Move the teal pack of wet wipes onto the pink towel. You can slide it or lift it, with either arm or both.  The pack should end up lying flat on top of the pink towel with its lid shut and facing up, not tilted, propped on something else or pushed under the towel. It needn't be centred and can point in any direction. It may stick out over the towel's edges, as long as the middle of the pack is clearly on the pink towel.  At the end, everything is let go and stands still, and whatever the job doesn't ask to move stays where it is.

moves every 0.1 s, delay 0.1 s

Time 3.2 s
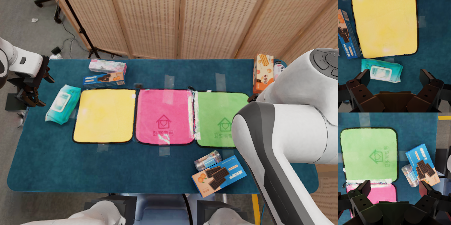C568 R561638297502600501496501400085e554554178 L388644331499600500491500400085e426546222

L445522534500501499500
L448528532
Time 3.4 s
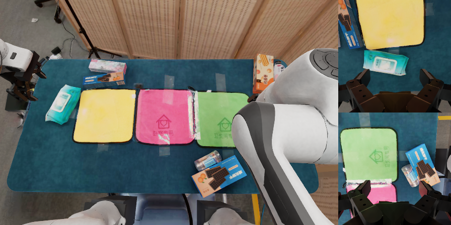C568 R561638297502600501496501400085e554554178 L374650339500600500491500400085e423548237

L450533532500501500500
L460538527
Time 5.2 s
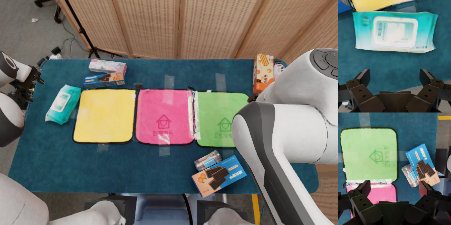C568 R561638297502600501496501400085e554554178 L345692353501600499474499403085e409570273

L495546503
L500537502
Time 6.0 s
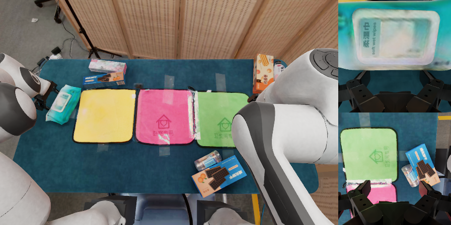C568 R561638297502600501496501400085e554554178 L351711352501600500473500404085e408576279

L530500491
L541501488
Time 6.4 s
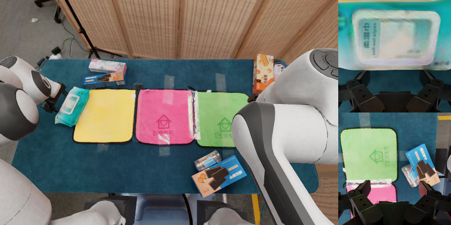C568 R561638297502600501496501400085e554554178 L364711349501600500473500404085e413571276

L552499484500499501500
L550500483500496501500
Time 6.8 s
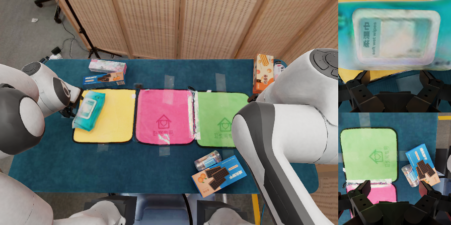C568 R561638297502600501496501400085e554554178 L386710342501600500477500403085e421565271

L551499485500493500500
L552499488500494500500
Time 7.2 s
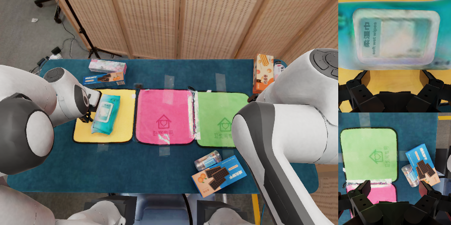C568 R561638297502600501496501400085e554554178 L411710336501600499487500401085e431560266

L551500490500493501500
L551499492500493500500
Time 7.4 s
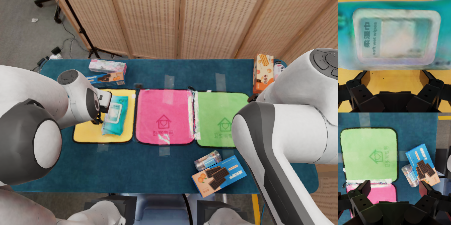C568 R561638297502600501496501400085e554554178 L419711335501600499491499400085e434559265

L551499494501494500500
L553499496501494500500
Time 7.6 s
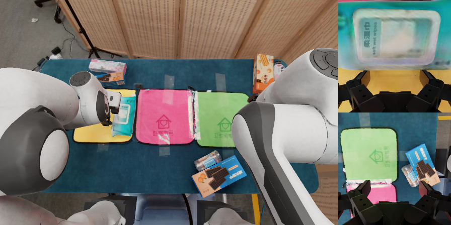C568 R561638297502600501496501400085e554554178 L430710333501600499496499400085e438559264

L553500496500493501500
L553500498500493501500
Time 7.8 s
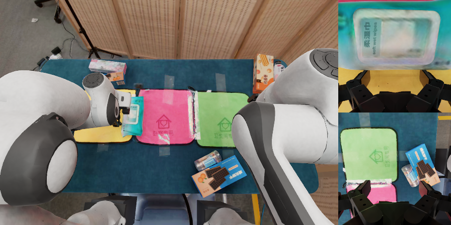C568 R561638297502600501496501400085e554554178 L444710332501600500502500400085e443558262

L552500500500493501500
L550501502500493500500
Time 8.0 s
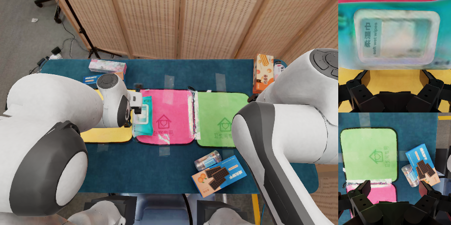C568 R561638297502600501496501400085e554554178 L456710332501600500507500400085e447559262

L550501503500494500500
L542501503500495500500
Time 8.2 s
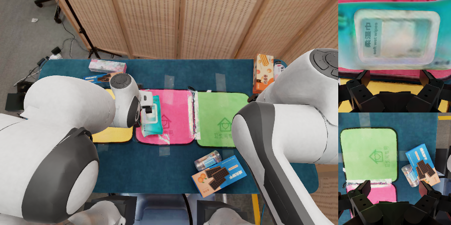C568 R561638297502600501496501400085e554554178 L464710332501600500511500401085e450559261

L535501503500496501500
L522501503500497501500
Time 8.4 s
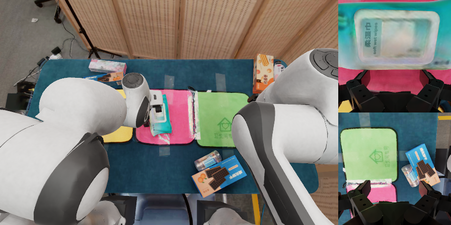C568 R561638297502600501496501400085e554554178 L474710333501600500515500401085e454560261

L516501503500498501500
L507501502
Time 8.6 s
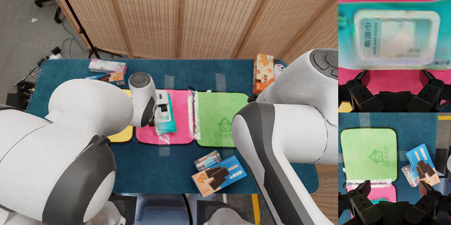C568 R561638297502600501496501400085e554554178 L477710333501600500516500401085e455561261

L501501502
hold
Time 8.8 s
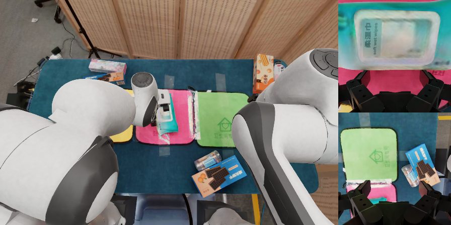C568 R561638297502600501496501400085e554554178 L478710333501600500517500401085e456561261

hold
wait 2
L492494499
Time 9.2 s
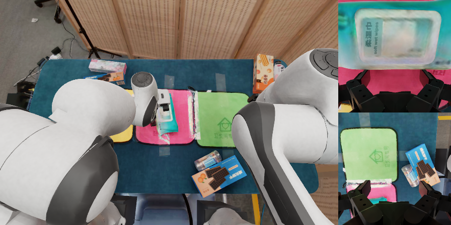C568 R561638297502600501496501400085e554554178 L478710333501600500517500401085e456561261

L484486497500500501500
L480467495
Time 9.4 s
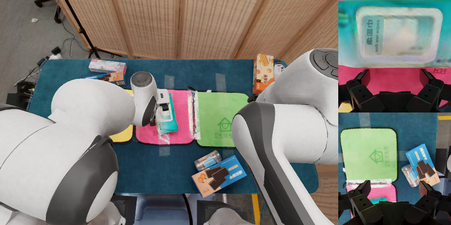C568 R561638297502600501496501400085e554554178 L476709334500600500517500401085e455560261

L483453495
L490448496
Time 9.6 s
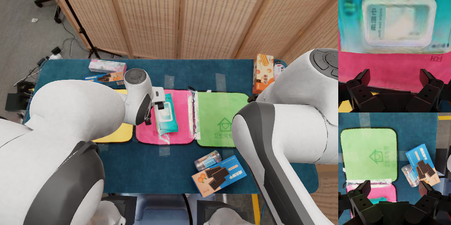C568 R561638297502600501496501400085e554554178 L472702333500600500517500401085e451557256

L493452496
L496467497
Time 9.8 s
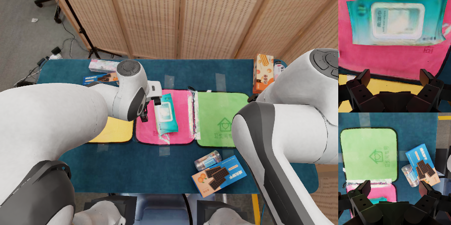C568 R561638297502600501496501400085e554554178 L470688333500600500517500401085e444551247

L498478498
L499492499
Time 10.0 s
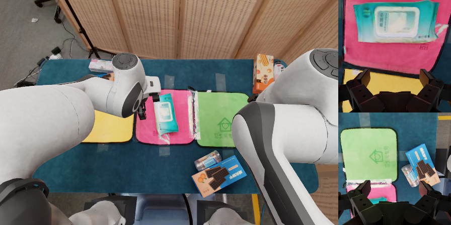C568 R561638297502600501496501400085e554554178 L469684332500600500517500401085e442550244

L500498499
hold
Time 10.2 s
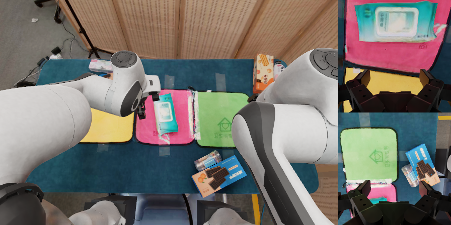C568 R561638297502600501496501400085e554554178 L469683332500600500517500401085e441549243

hold
hold
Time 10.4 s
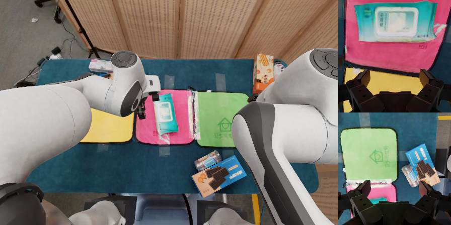C568 R561638297502600501496501400085e554554178 L469683332500600500517500401085e441549243

hold
hold
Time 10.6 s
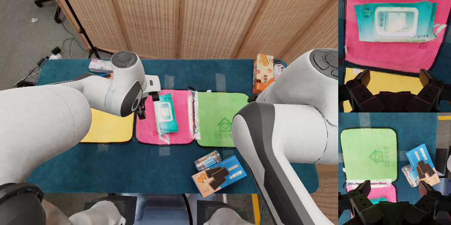C568 R561638297502600501496501400085e554554178 L469683332500600500517500401085e441549243

hold
hold
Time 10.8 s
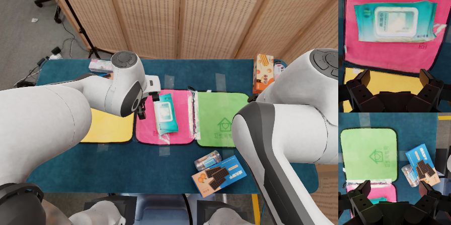C568 R561638297502600501496501400085e554554178 L469683332500600500517500401085e441549243

hold
hold
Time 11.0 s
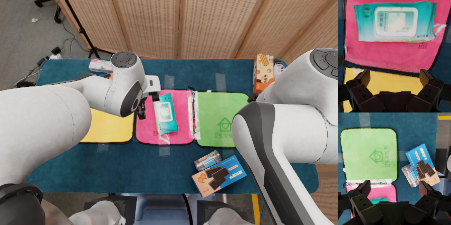C568 R561638297502600501496501400085e554554178 L469683332500600500517500401085e441549243

hold
hold
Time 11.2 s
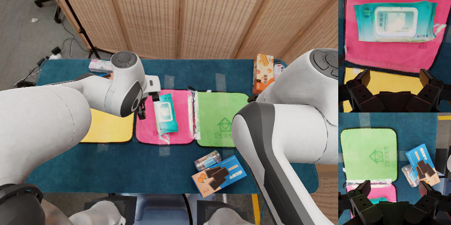C568 R561638297502600501496501400085e554554178 L469683332500600500517500401085e441549243

hold
hold
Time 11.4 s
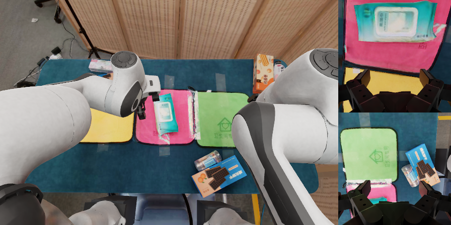C568 R561638297502600501496501400085e554554178 L469683332500600500517500401085e441549243

done
